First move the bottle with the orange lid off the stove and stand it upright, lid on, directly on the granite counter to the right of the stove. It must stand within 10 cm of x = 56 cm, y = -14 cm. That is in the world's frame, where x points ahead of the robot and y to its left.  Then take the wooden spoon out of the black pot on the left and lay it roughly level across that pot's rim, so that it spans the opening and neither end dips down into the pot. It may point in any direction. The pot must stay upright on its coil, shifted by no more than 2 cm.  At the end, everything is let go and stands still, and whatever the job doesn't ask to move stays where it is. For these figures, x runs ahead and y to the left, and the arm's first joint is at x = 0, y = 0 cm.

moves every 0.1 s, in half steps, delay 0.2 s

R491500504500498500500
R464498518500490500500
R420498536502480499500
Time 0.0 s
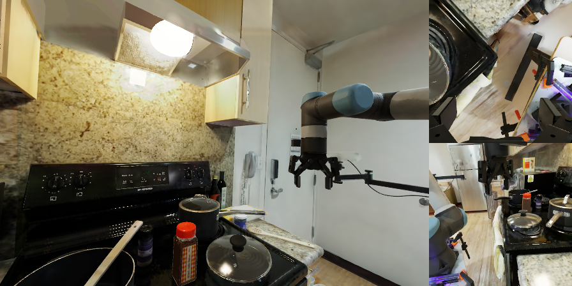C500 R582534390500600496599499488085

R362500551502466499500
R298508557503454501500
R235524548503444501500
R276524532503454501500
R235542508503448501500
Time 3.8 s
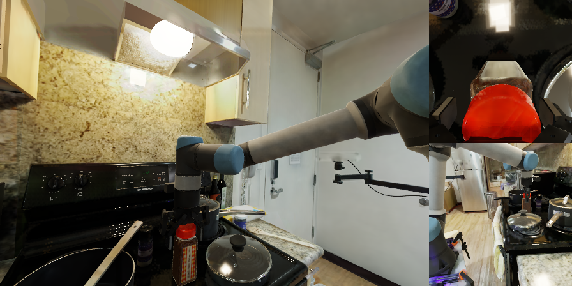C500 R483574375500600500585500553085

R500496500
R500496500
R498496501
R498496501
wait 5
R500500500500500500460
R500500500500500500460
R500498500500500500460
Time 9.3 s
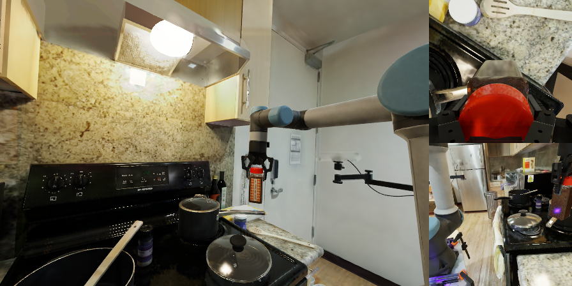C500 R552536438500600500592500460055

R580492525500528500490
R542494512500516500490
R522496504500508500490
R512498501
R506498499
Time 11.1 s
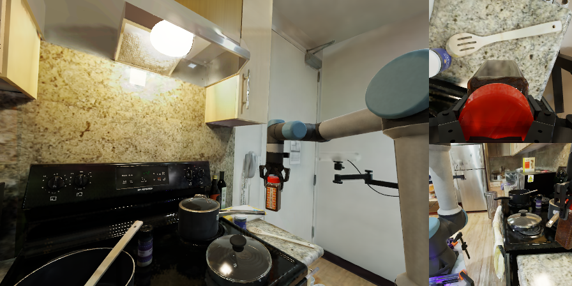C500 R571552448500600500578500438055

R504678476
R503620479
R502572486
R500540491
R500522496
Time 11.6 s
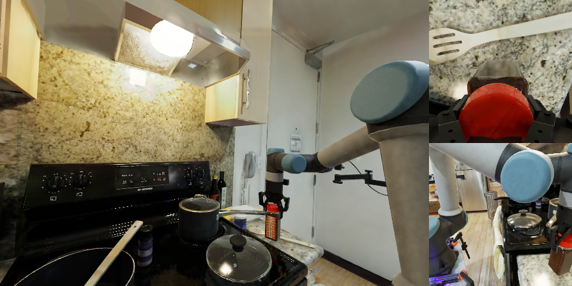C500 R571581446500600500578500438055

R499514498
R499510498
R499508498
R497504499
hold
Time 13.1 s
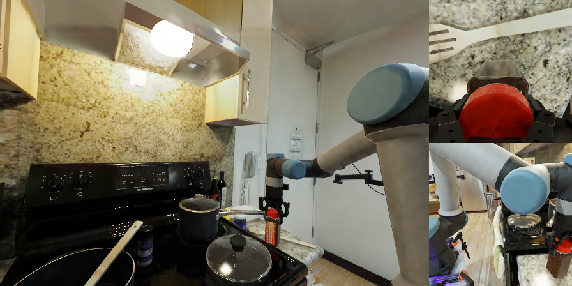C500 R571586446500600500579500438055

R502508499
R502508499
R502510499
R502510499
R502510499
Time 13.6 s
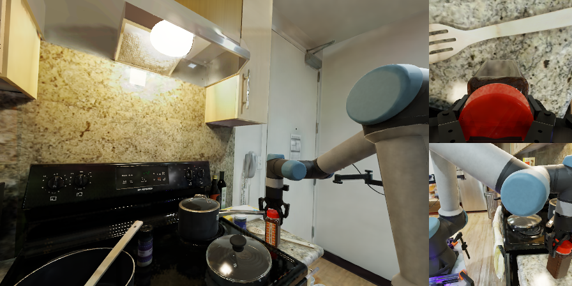C500 R571587446500600500579500438055

R502510499
R502510499
R500500500
hold
R500498500
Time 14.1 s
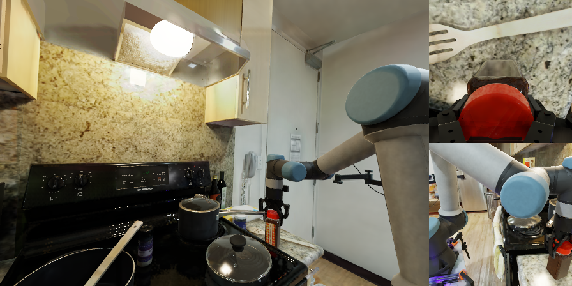C500 R571587446500600501579500438055

hold
R500498500500500500519
R500498500500500500519
R500498500500500500519
R500498500500500500519
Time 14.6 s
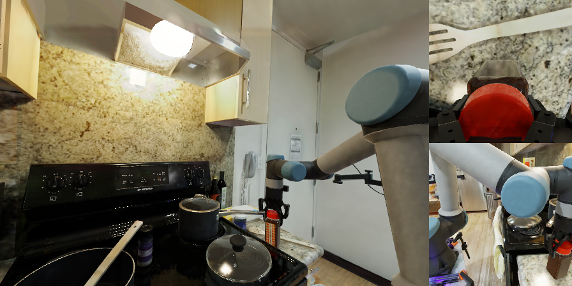C500 R571587446500600500579500438055

R500450500500500500519
R500402500500500500507
R493358495
R485328488
R485360488502500499476
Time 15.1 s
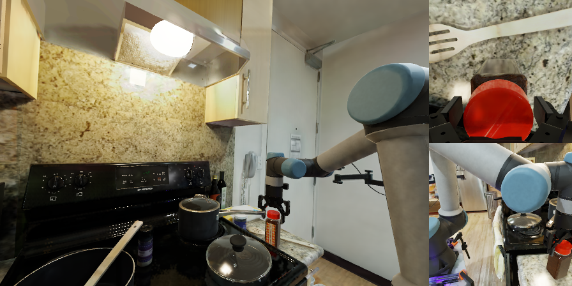C500 R571583446500600500579500438074

R468362471503500501476
R450364458503500501476
R454394463
R465422471500500500484
R479454481
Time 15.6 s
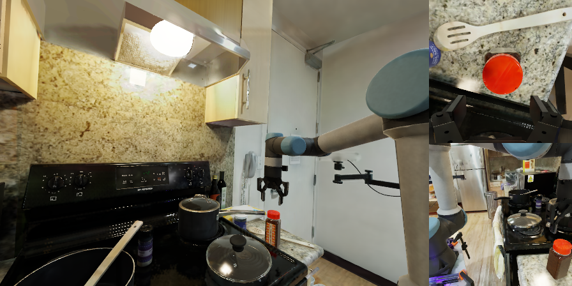C500 R567561443500600500579500438060

R490474489
R495486494
R498492496
R499494498
hold
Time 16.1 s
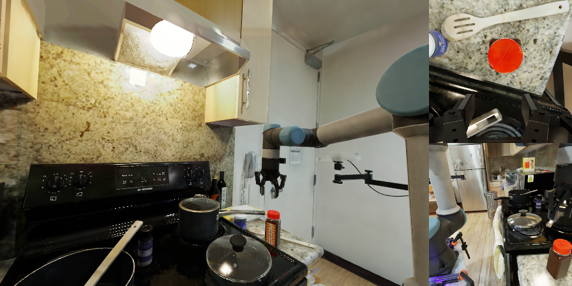C500 R564554440500600500579500438050

hold
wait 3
R491502500
R464498500502496499500
R420494497503492496500
R368490490502488495500
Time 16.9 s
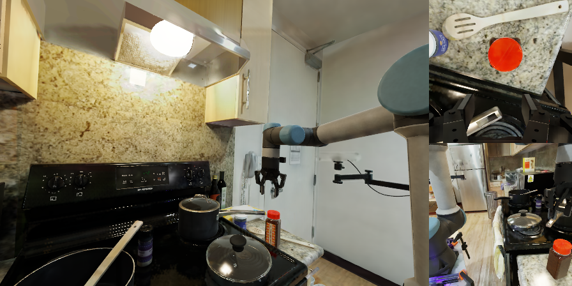C500 R563553440500600500579500438050

R309488477503484492500
R256488455504480489500
R298494458504482491500
R262496432506480490500
R231500396508476489500
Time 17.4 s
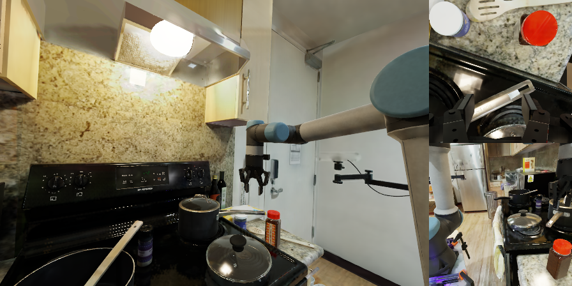C500 R542551438503600502583499444050

R280502409507480492500
R244506369507478492500
R311508396506484495500
R273512352508480494500
R330512380506484495500
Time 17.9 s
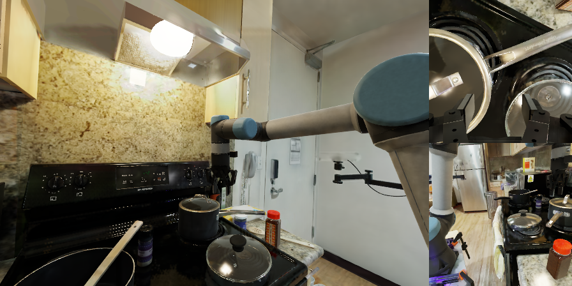C500 R506550425506600507588497453050

R291516330509480496500
R342516364507484496500
R311522311509482496500
R358520350507486496500
R335524301510482497500
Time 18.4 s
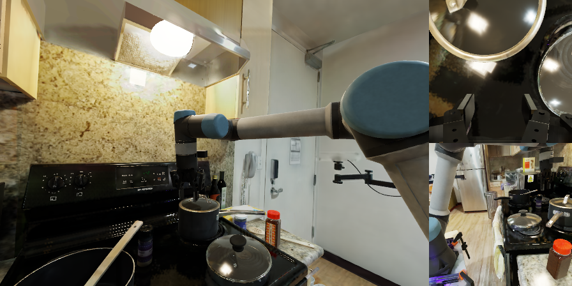C500 R477551404508599511592497461050

R329530262511480499500
R363526303508484498500
R367530280509482500500
R383530281509484500500
R399530294509484500500
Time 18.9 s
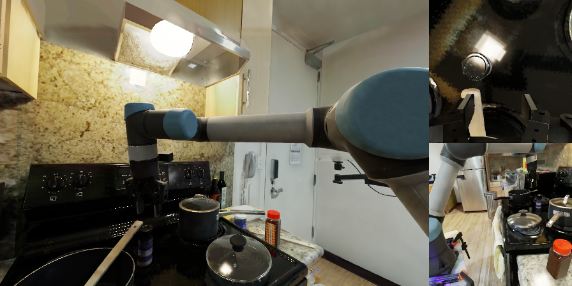C500 R453553375507598517595499470050

R423526328506488499500
R450522382504492500500
R471516429
R486514462
R494512483
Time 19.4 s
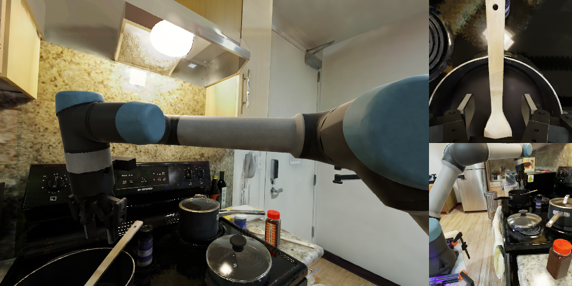C500 R439556347505598521597500476050

R496510493
R498510496
R497508499
R498506501
hold
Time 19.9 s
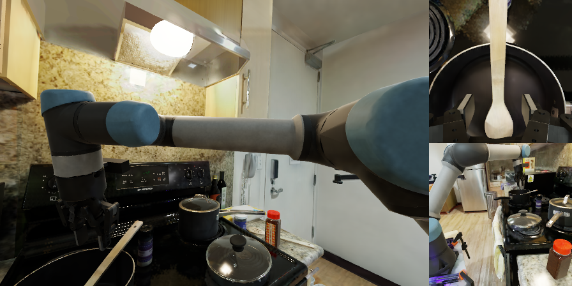C500 R438557344505598522597500477050

hold
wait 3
R499526507
R496586520
R500646531
R504662534
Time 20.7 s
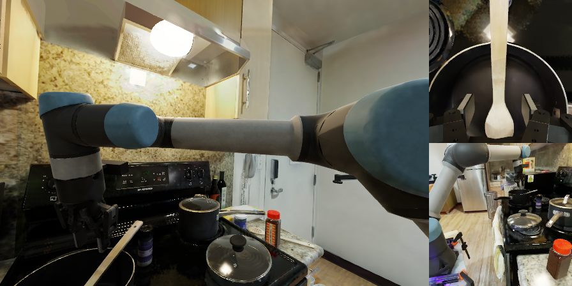C500 R437558344505597522597500477050

R505632529
R505590520
R505552511
R503528505
R504516503
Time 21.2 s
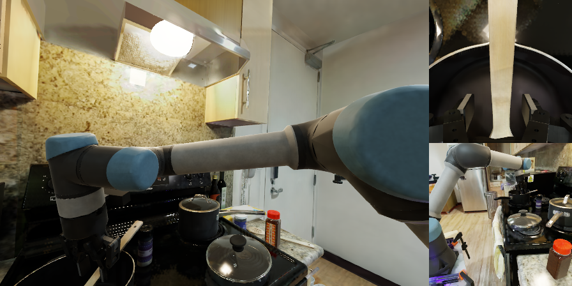C500 R437577348505597522597500477050

R503510501
R503506501
hold
hold
hold
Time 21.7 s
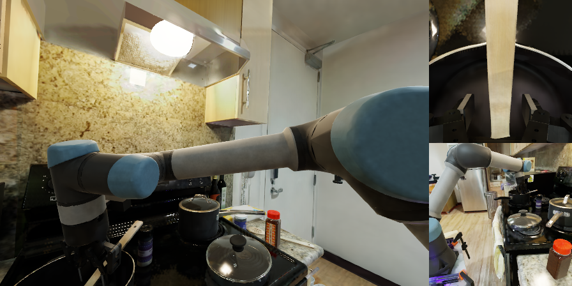C500 R438580349505597522597500477050

hold
hold
R498496501500500500460
R498496501500500500460
R498496501500500500460
hold
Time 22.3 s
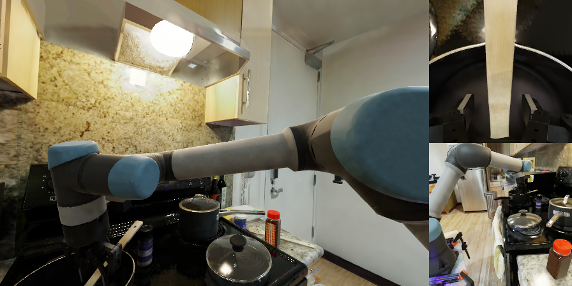C500 R438580349505597522597500477050

R500498500500500500460
R500498500500500500471
R500500500500500500480
R500498500500500500480
R502476508487500502480
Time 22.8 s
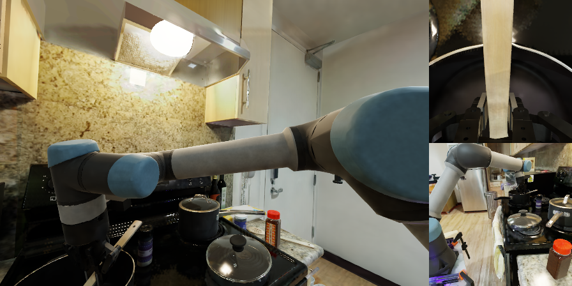C500 R438579349505597522597500477020

R504454516476500505490
R505432520460500509490
R505414522448500513490
R504406516441500516490
R503402510437502518490
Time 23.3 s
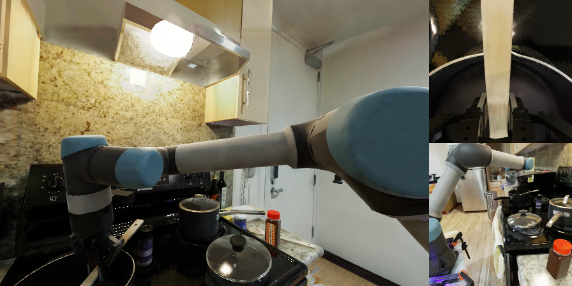C500 R438576350504599513597499477020

R501422506452502515490
R501442502467500510490
R500460500481500507490
R500474500491500504490
R500482500
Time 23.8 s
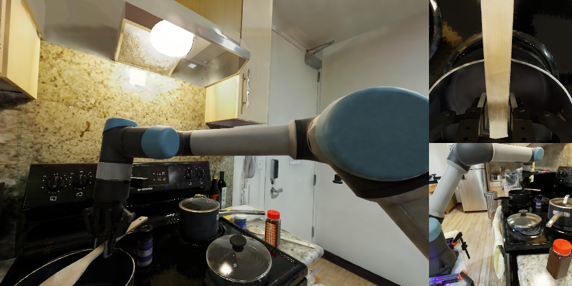C500 R439565352498599486597499477020

R500486500
R502488499
R502492499
R502496499
hold
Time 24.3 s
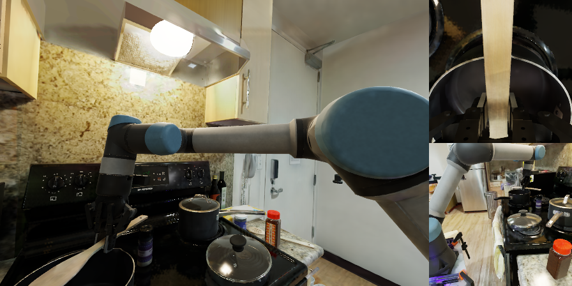C500 R439563352496598483597500477020

hold
R500506500
R500506500
R500504500
R500504500
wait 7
R487520466
R469552403494500501490
R462568371490500503490
R468560386492500502490
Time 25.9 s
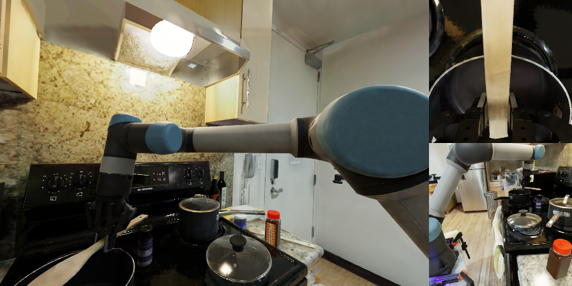C500 R438563351496598483597500477020

R478544417494500501490
R487524453
R495512476
R497506490
R500502496
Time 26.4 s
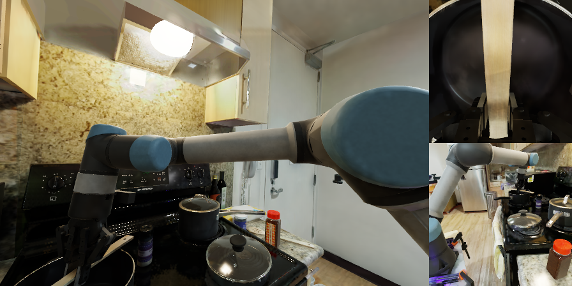C500 R434571337495598480597500477020

R499502498
hold
R500502500
R501504502
R501504502
R501506502
R501506502
R501506502
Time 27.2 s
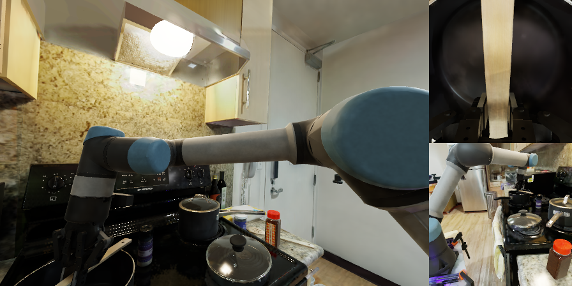C500 R434572336495598479597500477020

R501508502
R499508503
R499508503
R499508503
R500500500
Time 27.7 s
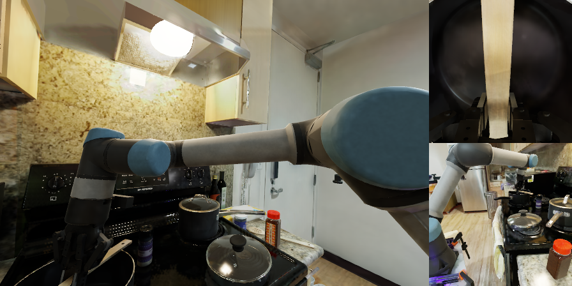C500 R434573336495598479597500477020

hold
R500498500
hold
R500498500500500500524
R500498500500500500524
R501498502500500500524
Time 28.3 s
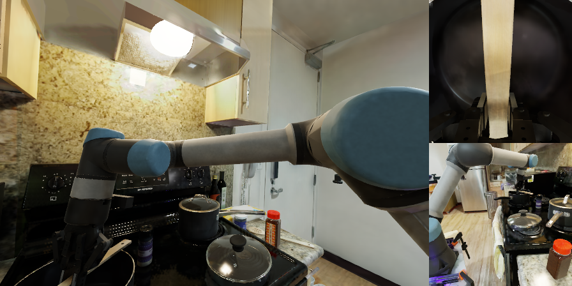C500 R434573335495598479597500477020

R501498502500500500524
R503452510500500500540
R505408520500500500529
R510370542500500500540
R514342560501500502540
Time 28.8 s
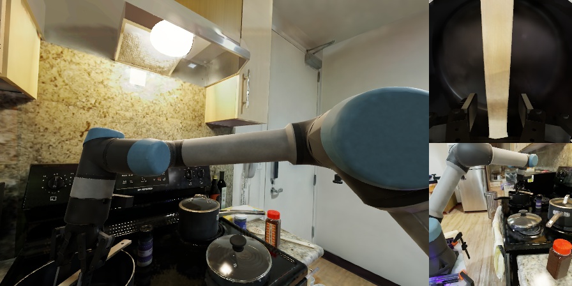C500 R434572336495598479597500477044

R514368554501500502534
R512404541501500502522
R508440525501500502513
R505464515
R503476510
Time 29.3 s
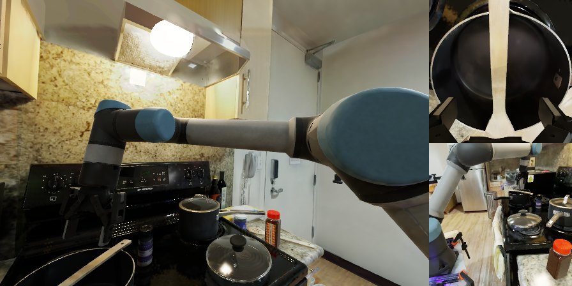C500 R435555342496598479597499477084

R501484506
R501490502
hold
hold
R499504498
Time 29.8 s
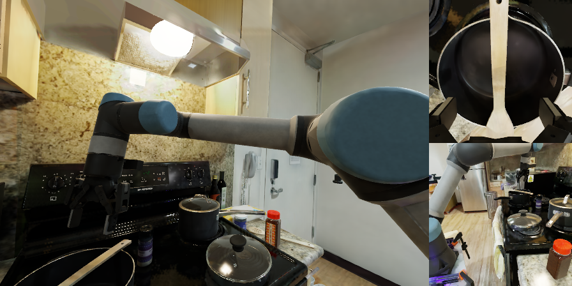C500 R436551343495598479597500477085

R499506498
R499508498
R499506498
R499506498
R499504498
R499504498
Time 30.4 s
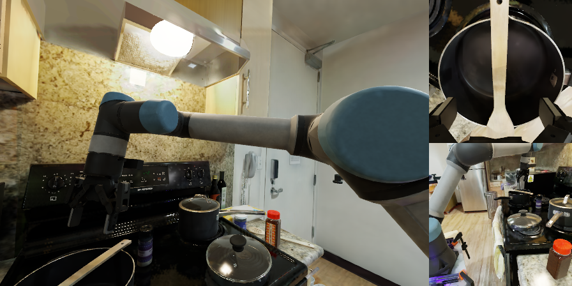C500 R436551343495598479597500477085

hold
hold
hold
hold
hold
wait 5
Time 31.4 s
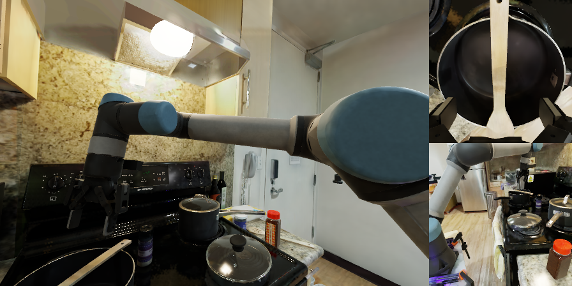C500 R436551343495598479597500477085

hold
hold
hold
hold
hold
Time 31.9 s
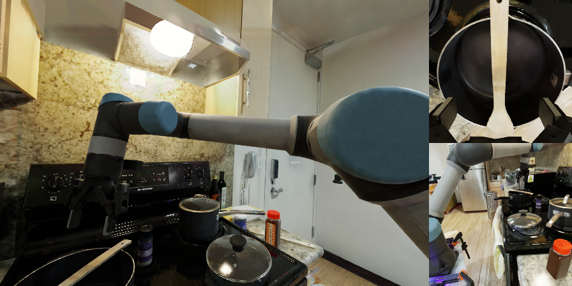C500 R436551343495598479597500477085

hold
hold
hold
hold
hold
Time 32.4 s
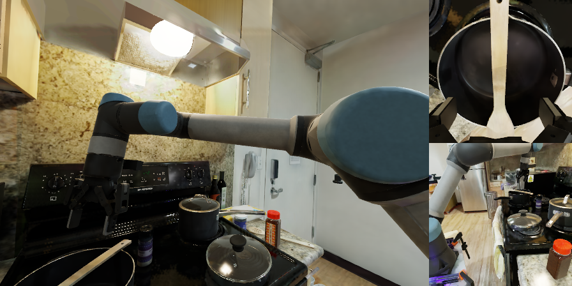C500 R436551343495598479597500477085

done
